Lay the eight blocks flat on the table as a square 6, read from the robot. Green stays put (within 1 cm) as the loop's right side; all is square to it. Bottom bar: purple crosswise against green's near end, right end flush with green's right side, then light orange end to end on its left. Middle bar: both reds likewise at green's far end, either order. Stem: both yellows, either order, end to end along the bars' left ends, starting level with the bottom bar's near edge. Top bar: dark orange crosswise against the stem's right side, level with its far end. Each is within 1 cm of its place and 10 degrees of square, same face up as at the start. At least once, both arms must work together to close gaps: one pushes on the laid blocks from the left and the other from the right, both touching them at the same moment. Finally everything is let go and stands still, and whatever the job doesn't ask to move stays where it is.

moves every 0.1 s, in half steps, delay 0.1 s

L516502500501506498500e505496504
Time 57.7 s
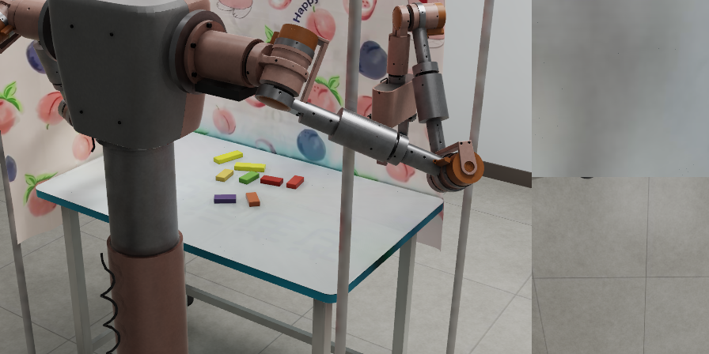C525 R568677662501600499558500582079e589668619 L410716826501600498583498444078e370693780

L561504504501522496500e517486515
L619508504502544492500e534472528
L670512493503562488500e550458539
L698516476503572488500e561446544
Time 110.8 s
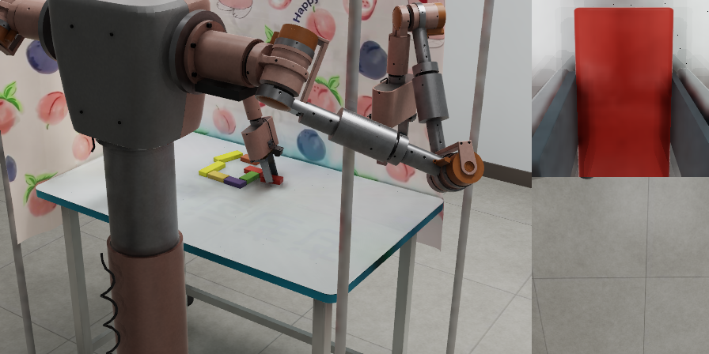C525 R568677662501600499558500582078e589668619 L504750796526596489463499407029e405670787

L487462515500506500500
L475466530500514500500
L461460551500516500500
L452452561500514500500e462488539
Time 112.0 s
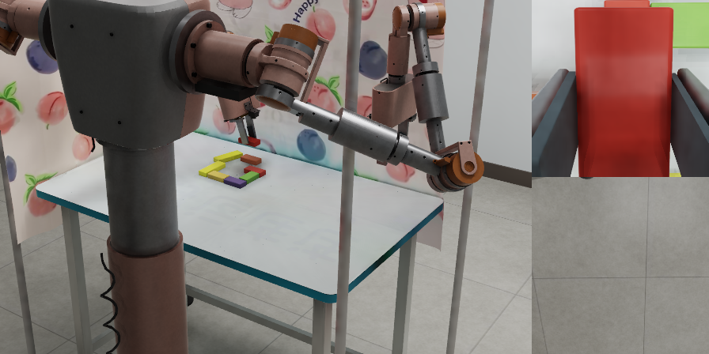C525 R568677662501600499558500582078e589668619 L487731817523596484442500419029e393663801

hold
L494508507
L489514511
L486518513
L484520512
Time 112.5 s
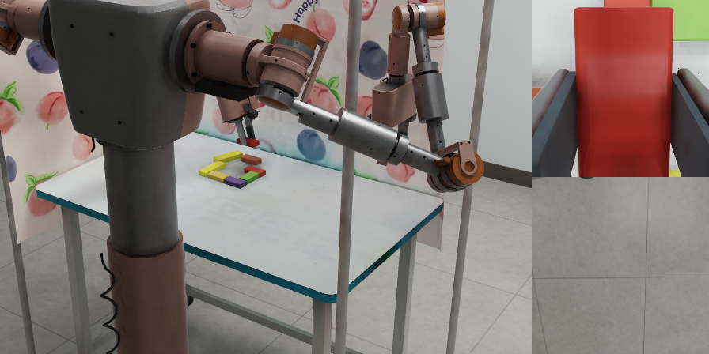C525 R568677662501600499558500582078e589668619 L486733818523596484441500419029e392664801

L486520513
L486520513
L486522513
L487522511
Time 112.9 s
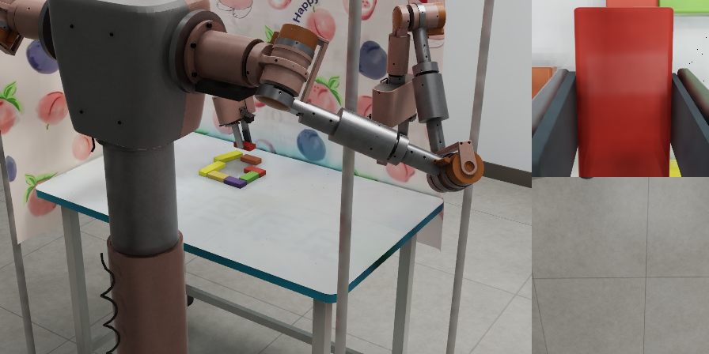C525 R568677662501600499558500582078e589668619 L483737821523596484441500419029e390665801

L487522511
L487522509
L489524509
L491524510
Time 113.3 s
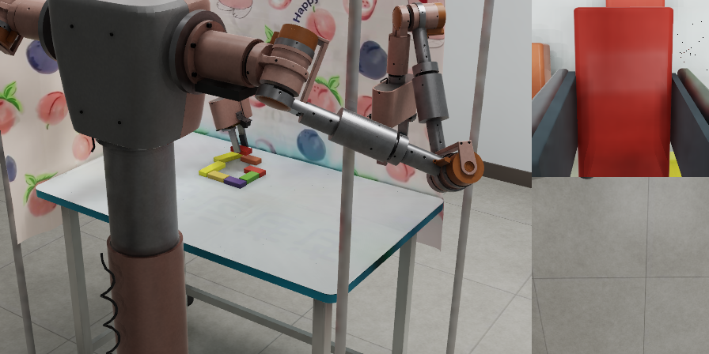C525 R568677662501600499558500582078e589668619 L480742823523596484441500419029e389666801

L492524508
L492524506
L495526505
L495528503
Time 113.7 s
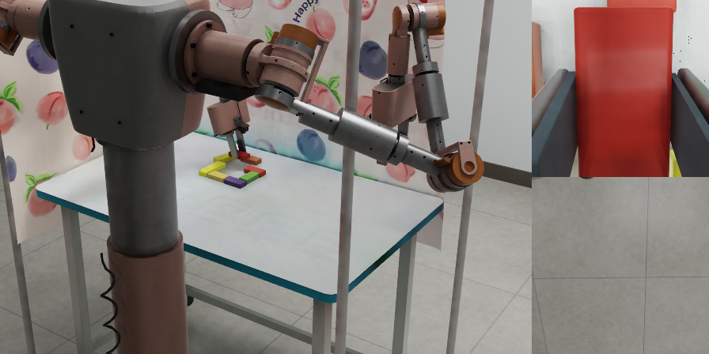C525 R568677662501600499558500582078e589668619 L479747825523596484442500419029e389667800

L498526501
L500526500
L500522494
L500518485
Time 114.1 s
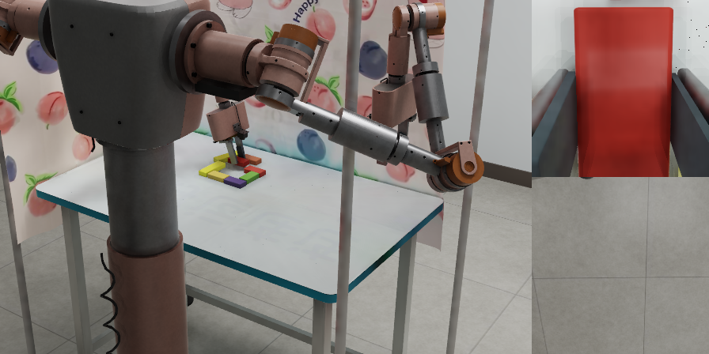C525 R568677662501600499558500582078e589668619 L479752824523596483442500419029e389669799

L501512488
L502508494
L501504498500500500514
L501502498500500500511
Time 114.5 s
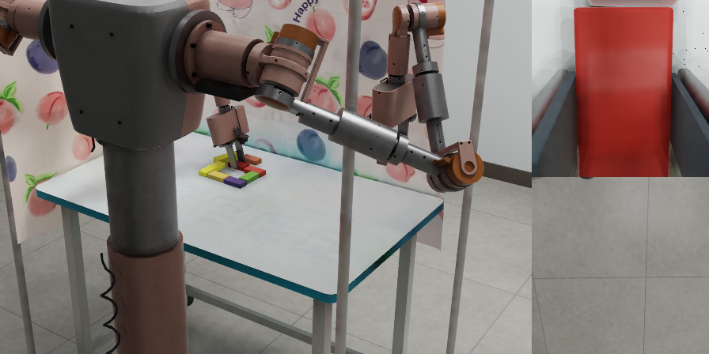C525 R568677662501600499558500582078e589668619 L479753823523596483442500419037e389670799

hold
hold
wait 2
L500488500
L500478500
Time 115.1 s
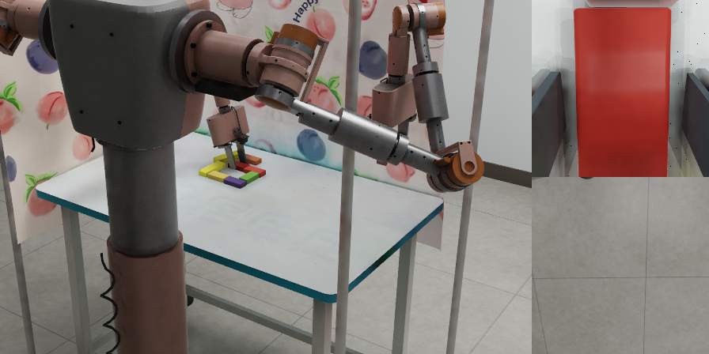C525 R568677662501600499558500582078e589668619 L479753822523596483442500418041e389670799

L500468500
L498462501
L497470510501486502500
L496482515503472505500
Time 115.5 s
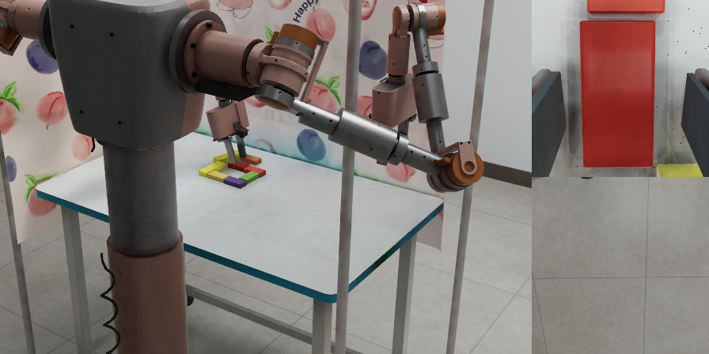C525 R568677662501600499558500582078e589668619 L479747823523596484446499416041e387669800

L492486523503470503500
L491482526503470503500
L490482530503470505504
L490482528503470505500
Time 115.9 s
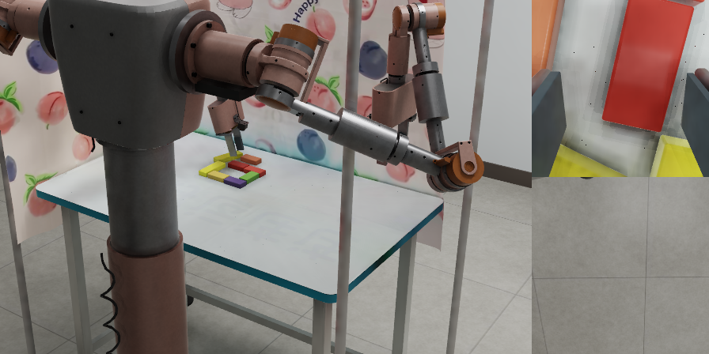C525 R568677662501600499558500582078e589668619 L477744827523597491467499406043e385669801

L488482528503468505500
L490480528501470504500
L491480531501470504500
L491482531500468506500
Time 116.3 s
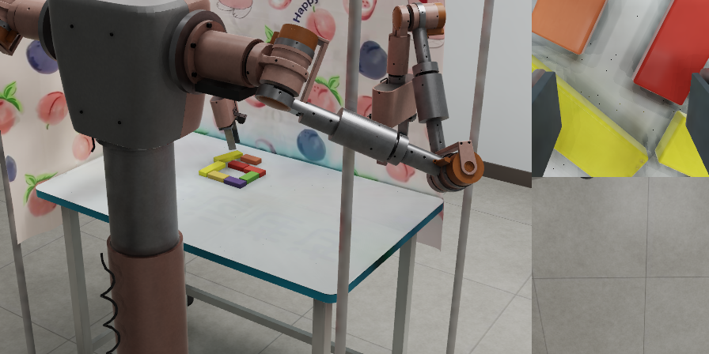C525 R568677662501600499558500582078e589668619 L475740833520598497490499400044e385668802

L491486525500468506500
L493488517501470504500
L497492510501484502500
L499498504
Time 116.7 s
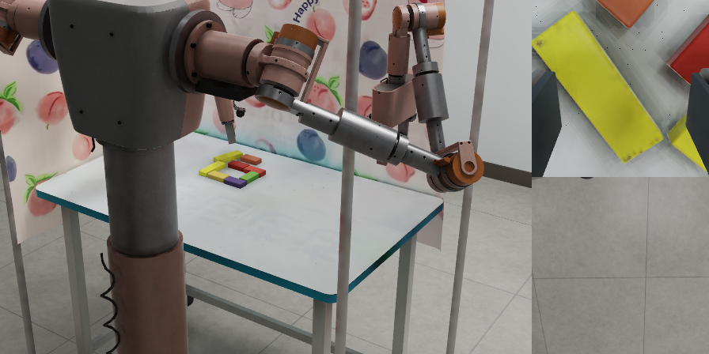C525 R568677662501600499558500582078e589668619 L473738837517599501510500401044e386667802

hold
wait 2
L495508503499486502500
L493518504499472504500
L491524504498470506500
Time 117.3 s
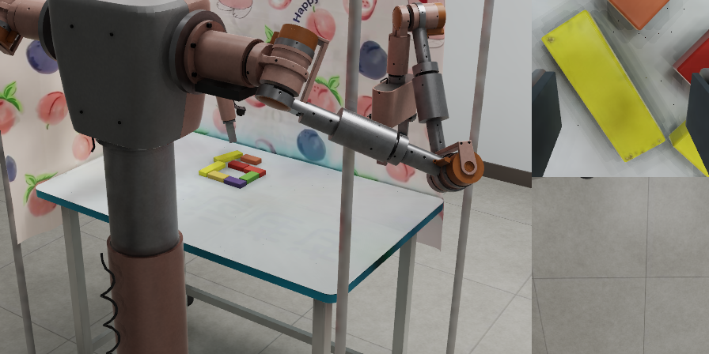C525 R568677662501600499558500582078e589668619 L473738838516599503521500402044e387667801

L491526504498470506500
L493526504498470506500
L493526504496470505500
L493524504497470503500
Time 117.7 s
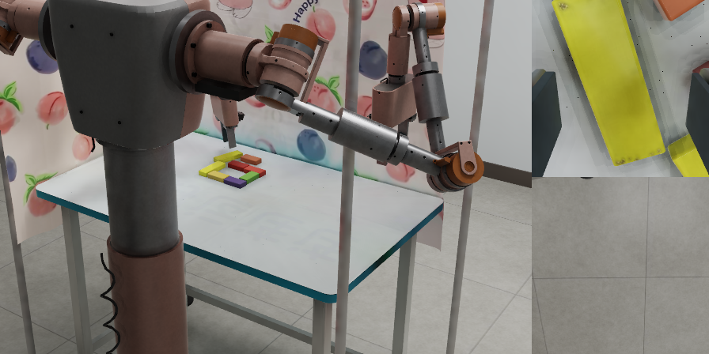C525 R568677662501600499558500582078e589668619 L471744840510599504545499411044e390668799

L493524502499470504500
L496526501496470505500
L498528499496470505500
L499526498497482503500
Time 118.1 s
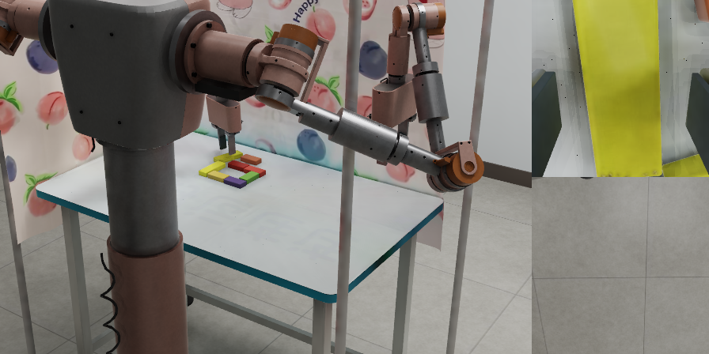C525 R568677662501600499558500582078e589668619 L469750840505600504562500422044e393668797

L502524499e503492503
L500520500e498492506
L498516501
L499512502
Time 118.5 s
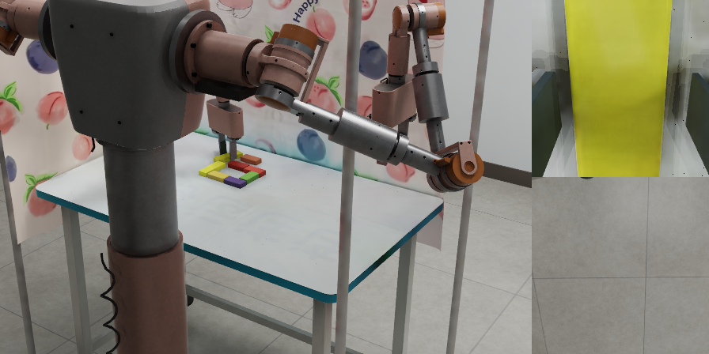C525 R568677662501600499558500582078e589668619 L470754840506600504564499423044e395667797

L500510500
L500504500
hold
hold
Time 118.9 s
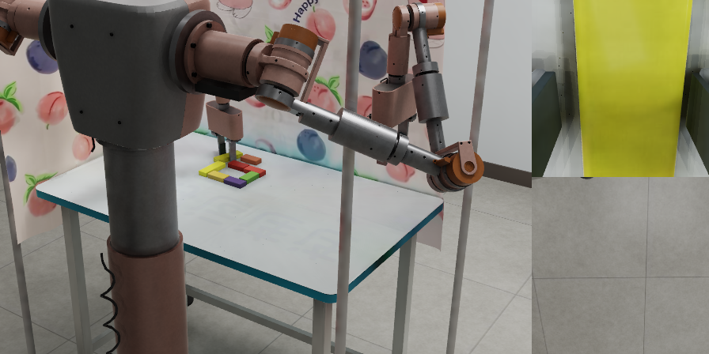C525 R568677662501600499558500582078e589668619 L470755840505600504564499423044e395667797

hold
hold
L501500498500500500493
L500500500500500500493
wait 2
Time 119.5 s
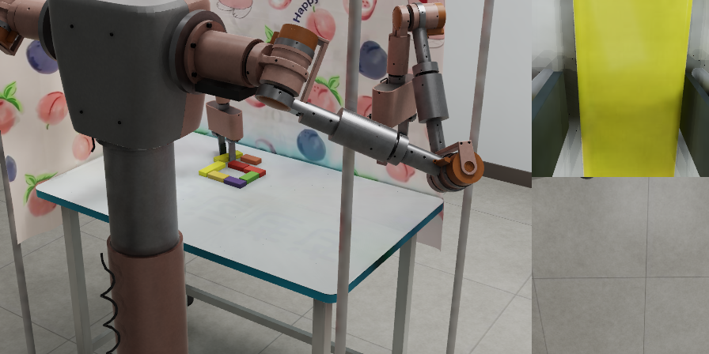C525 R568677662501600499558500582078e589668619 L470755840505600504564499423039e395667797

hold
hold
L500500500500500500495
L500500500500500500495
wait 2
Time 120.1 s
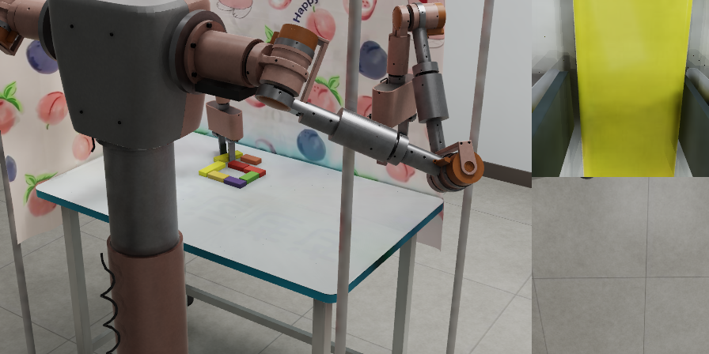C525 R568677662501600499558500582078e589668619 L470755840505600504564499423035e395667797

hold
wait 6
L500500500500500500489
L500500500500500500489
L500500500500500500494
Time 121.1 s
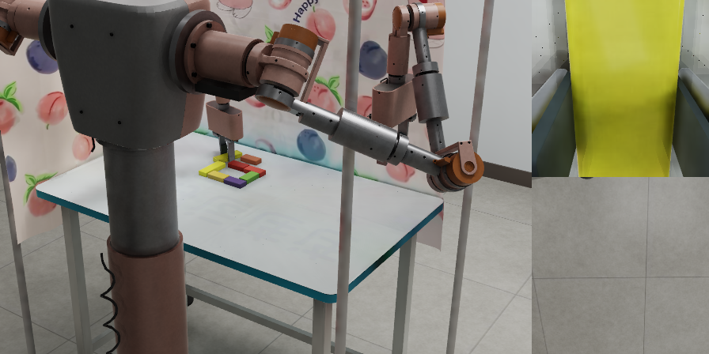C525 R568677662501600499558500582078e589668619 L470755840505600504564499423030e395667797

L500500500500500500494
L500500500500500500494
L500490500500500500504
L500478500
L502466499
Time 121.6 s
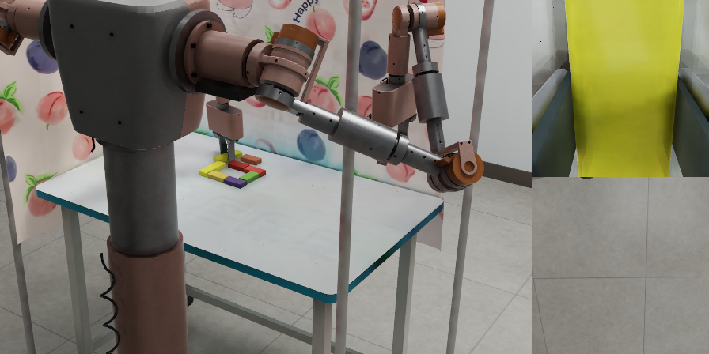C525 R568677662501600499558500582078e589668619 L470752840505600504564499423030e395667797

L500460500
L504470495501486498500e488492513
L507482490501472498500e494496507
L506488487502468501500
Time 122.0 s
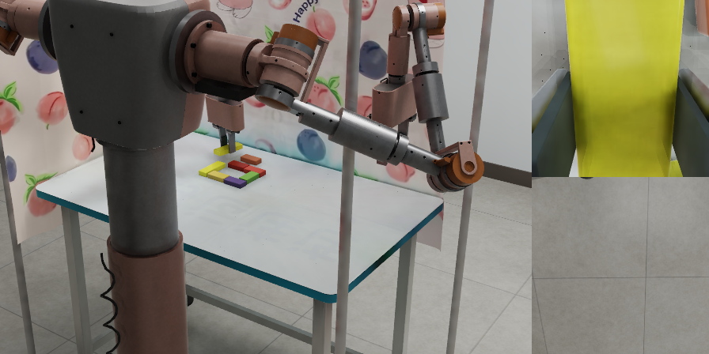C525 R568677662501600499558500582078e589668619 L471747839506600504572498431030e393666799

L506488487502466501500
L504494493500482500500
L503498497
hold
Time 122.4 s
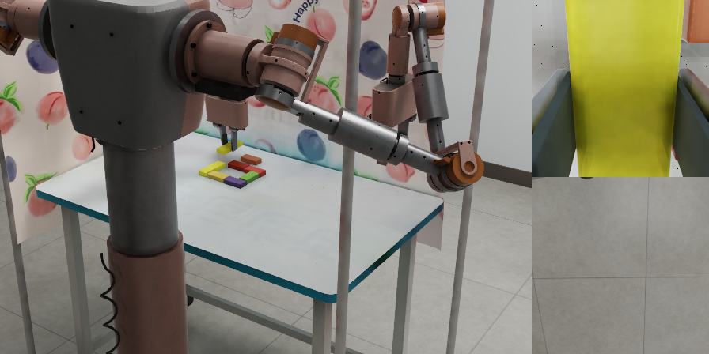C525 R568677662501600499558500582078e589668619 L472745837505600506581499442030e394667798

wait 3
L502510501
L504518499
L504520499
L504520499
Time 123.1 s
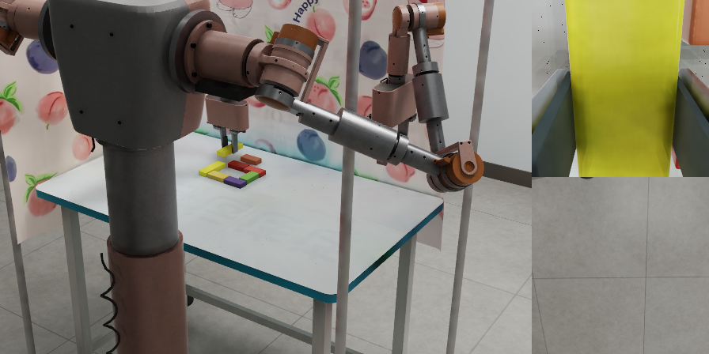C525 R568677662501600499558500582078e589668619 L472748837505600505581499442030e395667797

L502522499
L500524500
L501522496
L504518493e508494500
